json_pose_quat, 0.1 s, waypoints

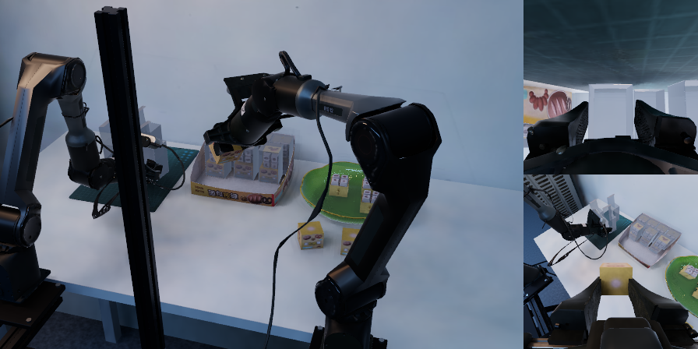R 237 -31 247, 44 51 -74, 71 -70 -7, 39. L 453 249 35, 89 -17 -42, 19 98 0, 47. Camera -732 -358 803, 82 23 -52, 26 -96 0
{"right": {"position": [0.237, -0.031, 0.247], "rotation": [0.169, -0.866, -0.346, -0.321], "gripper": 0.039}, "left": {"position": [0.453, 0.249, 0.035], "rotation": [0.535, 0.082, 0.839, -0.051], "gripper": 0.047}}

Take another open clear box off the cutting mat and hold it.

{"right": {"position": [0.237, -0.030, 0.248], "rotation": [0.167, -0.865, -0.346, -0.322], "gripper": 0.029}, "left": {"position": [0.447, 0.239, 0.070], "rotation": [0.532, 0.083, 0.841, -0.054], "gripper": 0.037}}
